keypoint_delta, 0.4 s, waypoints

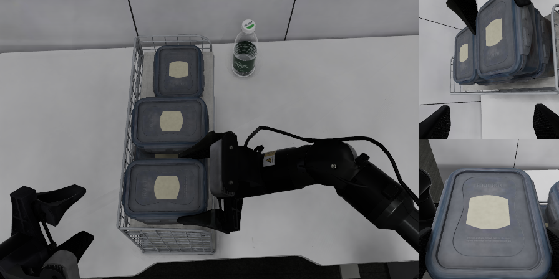R -32 607 190, -87 49 -1, -1 -1 100, 93. L -177 549 131, 47 55 69, -1 78 -63, 71. Camera 937, 0 91 41, 100 0 0

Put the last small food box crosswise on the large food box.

R500502508500500514500499487 L500500500500496503500503497
